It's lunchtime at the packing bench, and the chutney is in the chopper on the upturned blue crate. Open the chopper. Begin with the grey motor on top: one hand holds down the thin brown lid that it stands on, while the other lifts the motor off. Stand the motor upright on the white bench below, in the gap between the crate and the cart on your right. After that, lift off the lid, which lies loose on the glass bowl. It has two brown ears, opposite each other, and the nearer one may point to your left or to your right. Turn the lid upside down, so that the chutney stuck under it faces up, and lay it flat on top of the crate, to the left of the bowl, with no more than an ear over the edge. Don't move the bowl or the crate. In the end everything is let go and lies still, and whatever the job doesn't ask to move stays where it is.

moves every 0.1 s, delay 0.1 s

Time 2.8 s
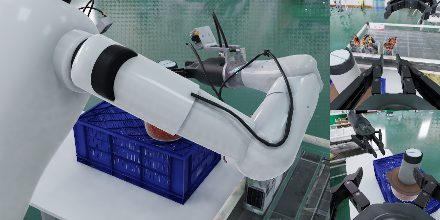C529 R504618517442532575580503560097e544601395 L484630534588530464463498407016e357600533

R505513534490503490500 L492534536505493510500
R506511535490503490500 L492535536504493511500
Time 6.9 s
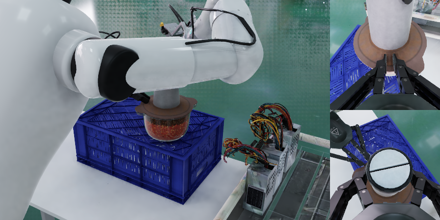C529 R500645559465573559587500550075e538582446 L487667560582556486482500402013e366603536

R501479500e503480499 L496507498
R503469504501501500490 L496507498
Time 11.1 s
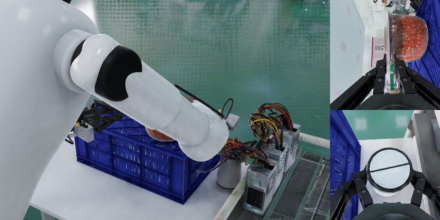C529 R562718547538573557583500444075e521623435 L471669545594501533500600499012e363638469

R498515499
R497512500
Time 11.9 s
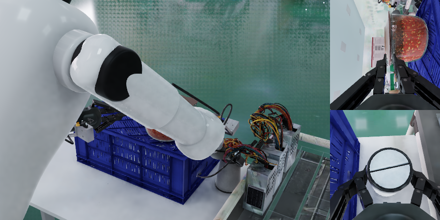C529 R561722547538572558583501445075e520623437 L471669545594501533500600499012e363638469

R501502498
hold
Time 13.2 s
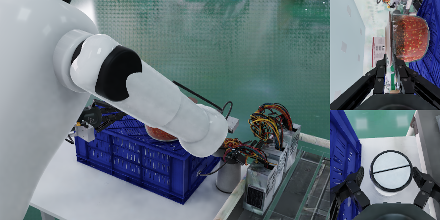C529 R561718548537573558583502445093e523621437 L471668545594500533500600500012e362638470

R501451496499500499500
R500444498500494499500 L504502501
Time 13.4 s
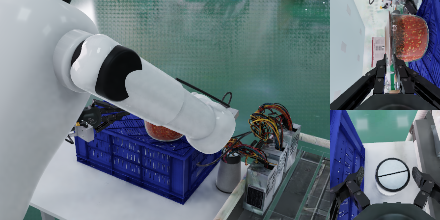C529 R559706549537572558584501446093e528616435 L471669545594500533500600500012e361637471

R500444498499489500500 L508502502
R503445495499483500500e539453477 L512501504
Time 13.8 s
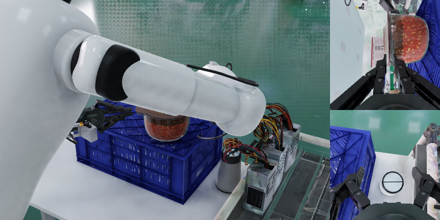C529 R557685550524572565594499466093e540601429 L474669546594501533499600499012e362638471

R508439494501489502500 L514498506
R507453493500493502500 L511499505
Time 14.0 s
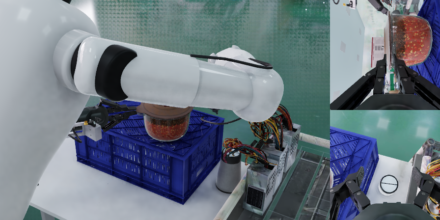C529 R558672549516572567598499478093e546590425 L477669547594501533500600499012e362638473

R507467494499496502500 L509499503
R504488493 L506500500
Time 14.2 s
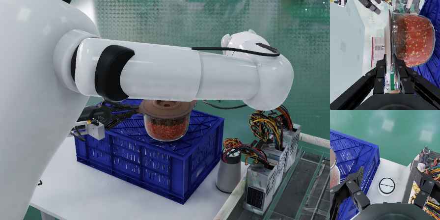C529 R559661548511572568599500484093e548583422 L479669549594501533499600500012e363638474

R502497497e500503498 L503500500
R500505496e499507499
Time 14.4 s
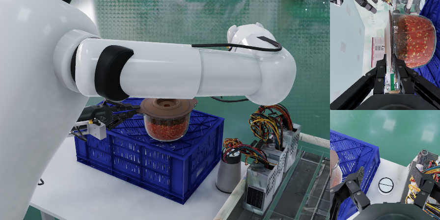C529 R560659548510572568599501484093e548582422 L480668548594500533500600500012e363639474

R500505497
R500504498
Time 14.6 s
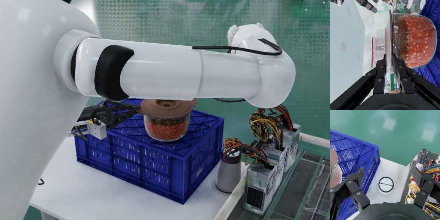C529 R560659548510572568599501484093e548583422 L480668549594500533500600500012e363639474

R500503498
R500503498
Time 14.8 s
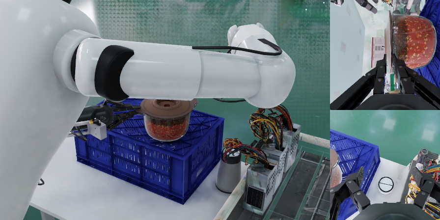C529 R560659547511572568599501484093e548583422 L480669548594500533500600499012e363639474

R499502499
hold
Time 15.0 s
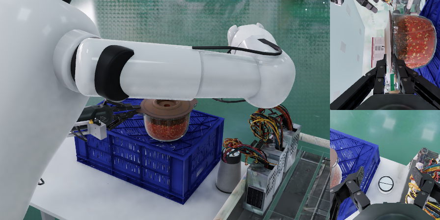C529 R560660547511573568599501484093e548583422 L480669548594500533500600499012e363639474

hold
hold
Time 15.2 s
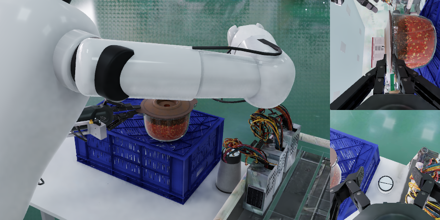C529 R560660547511573568599501484093e548583422 L480669548594501533500600499012e363638474

L500500500500500500487
L500500500500500500487
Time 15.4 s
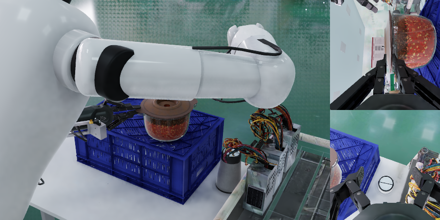C529 R560660547511573568599501484093e548583422 L480669548594501533500600499009e363638474

L500500500500500500495
hold
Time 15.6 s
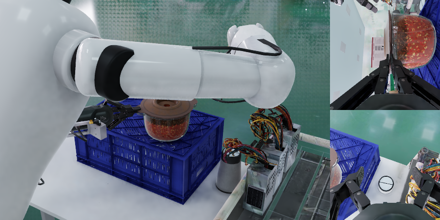C529 R560660547511573568599501484093e548583422 L480669548594501533500600499002e363638474

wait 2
L500494500
L500489500500500499498
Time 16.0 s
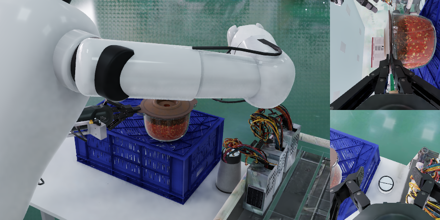C529 R560660547511573568599501484093e548583422 L480668549594501533500600499002e363638474

L500482498
L499478499501500499498
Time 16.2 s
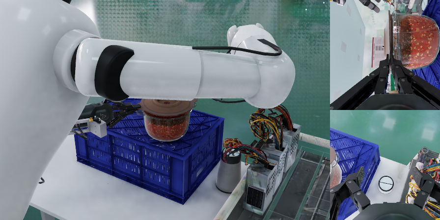C529 R560660547511573568599501484093e548583422 L480665549594500533500600499002e361638473

L500480499
L499486500e488493502
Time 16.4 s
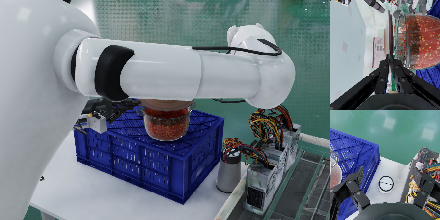C529 R560660547511573568599501484093e548583422 L480660548594499533501600500002e359636473

L499493500e491495504
L499498499
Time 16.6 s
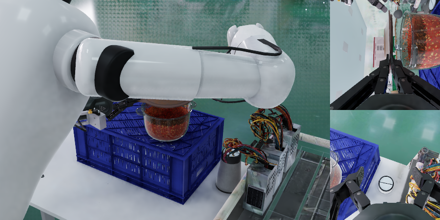C529 R560660547511573568599501484093e548583422 L480659549594499533501600501002e357636473

hold
hold
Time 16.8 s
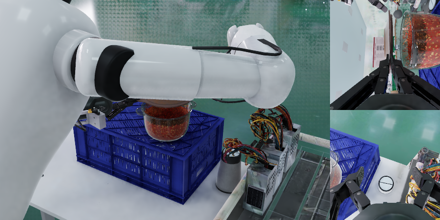C529 R560660547511573568599501484093e548583422 L480659549594499533501600500002e357635473

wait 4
L493499504492497496498
L486498507485495492498
L477497512477492488498
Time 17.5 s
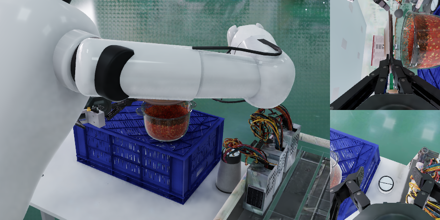C529 R560660547511573568599501484093e548583422 L478658549594498535505600493002e357635472

L471496515471490485498
L469496516470489483498
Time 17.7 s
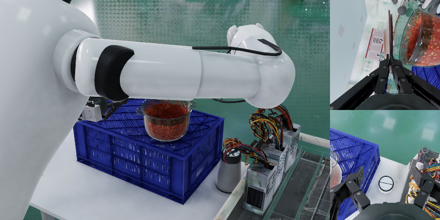C529 R560660547511573568599501484093e548583422 L473657552591496541515596475002e356634468

L470496516470489482498e489491484
L470496516471490481498e490491487
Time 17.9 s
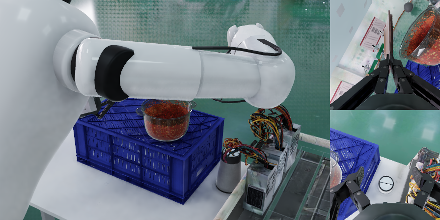C529 R560660547511573568599501484093e548583422 L465656556585495552534581453002e353632464

L470496515472491479498
L471498515472491478498
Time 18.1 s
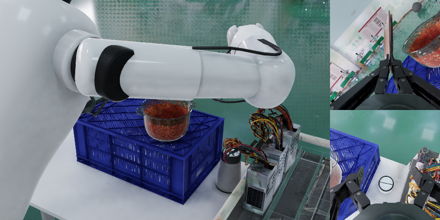C529 R560660547511573568599501484093e548583422 L460656559582494557545568442002e352631462

L473499513471492476498
L476502512471494474498
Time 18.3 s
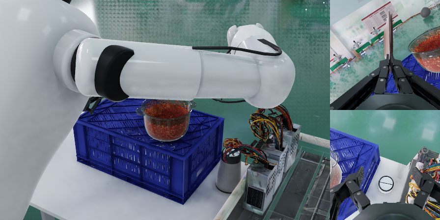C529 R560660547511573568599501484093e548583422 L453655563576493565562539432002e351630459

L479505510471495473498
L483509508470497473498
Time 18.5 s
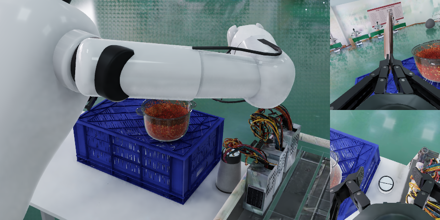C529 R560660547511573568599501484093e548583422 L450656564573492568568517429002e351629458

L486510507469498472498e490495512
L490514505469499471498e490496517
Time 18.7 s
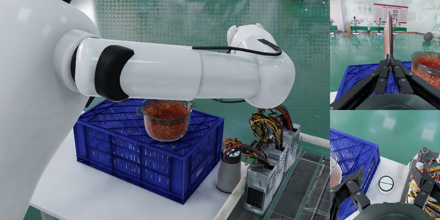C529 R560660547511573568599501484093e548583422 L446657566570493571570486430002e350629459

L493517503468501470498
L496517503468501470498
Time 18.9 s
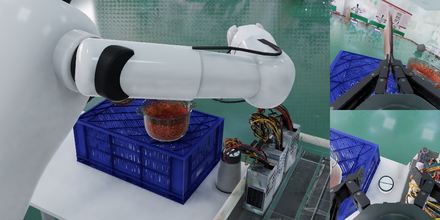C529 R560660547511573568599501484093e548583422 L444661567569495573563454437002e347628462

L497516503469501470498
L498518502469501470498
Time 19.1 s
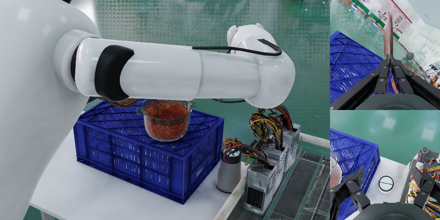C529 R560660547511573568599501484093e548583422 L444665567568497573549427452002e347628466

L497518503469501471498
L498525503470500474498
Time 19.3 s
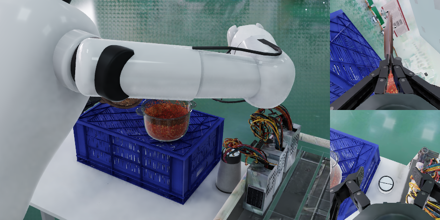C529 R560660547511573568599501484093e548583422 L443669567568499573529409472002e346628469

L498533502472499477498
L499538501482499488498
